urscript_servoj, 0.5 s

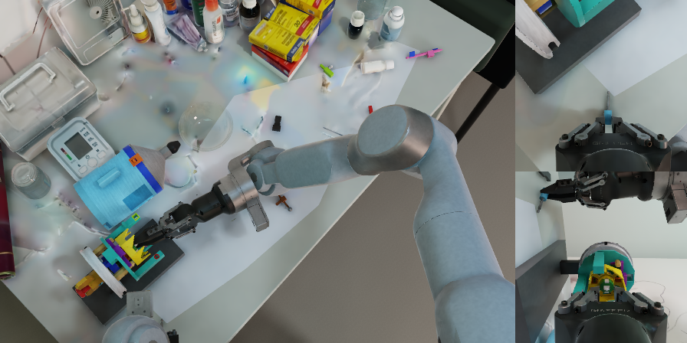R joints 1 63 -100 60 -33 26 62, 493 34 120, 12 99 -1, 2 0 100, 22. L joints -18 -52 98 -113 -129 23 -46, 336 104 14, 12 -7 -99, -53 -85 0, 11. Camera 126 24 1280, 28 -21 -94, -59 -81 0
servoj([0.0144, 1.1027, -1.7491, 1.0492, -0.5795, 0.4571, 1.0762]) # right
rq_move(201) # right
servoj([-0.3059, -0.9077, 1.7123, -1.9706, -2.2565, 0.4099, -0.8090]) # left
rq_move(227) # left

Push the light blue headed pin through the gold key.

rq_move(221) # right
servoj([-0.3223, -0.9023, 1.7085, -1.9916, -2.2737, 0.4121, -0.8231]) # left
rq_move(255) # left
